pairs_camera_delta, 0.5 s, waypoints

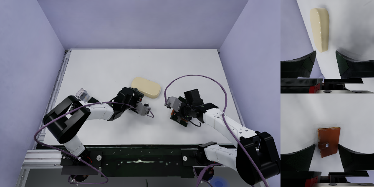R 237 121 881, -30 14 94, 42 -87 26, 82. L -29 10 921, 56 -23 79, -22 89 41, 71. Camera 849, 0 -50 -86

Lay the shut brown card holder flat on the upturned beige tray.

R: position x=+4 y=-7 z=+15 rotation rx=-7.9 ry=-4.2 rz=+1.1 grip=+1 | L: position x=-50 y=-49 z=-62 rotation rx=-7.6 ry=-4.4 rz=-13.9 grip=+1
